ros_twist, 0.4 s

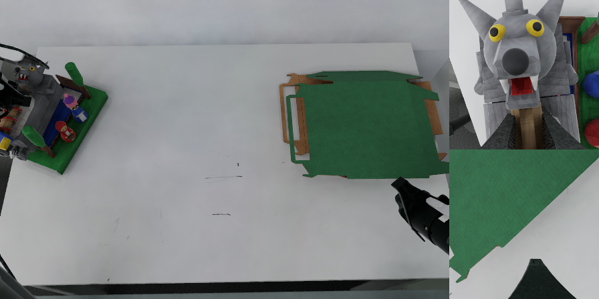R 220 -302 178, 63 9 -77, -53 -67 -51, 0. L 457 438 142, 46 -16 -87, -32 -95 0, 19. Camera 4 -3 850, 42 1 -91, 0 -100 -1

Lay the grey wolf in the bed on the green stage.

right_twist: {linear: {x: 0.000, y: 0.000, z: 0.000}, angular: {x: 0.00, y: 0.00, z: -0.02}}
right_gripper: {position: 0.000}
left_twist: {linear: {x: 0.018, y: -0.010, z: -0.004}, angular: {x: 0.01, y: 0.00, z: -0.02}}
left_gripper: {position: 0.000}
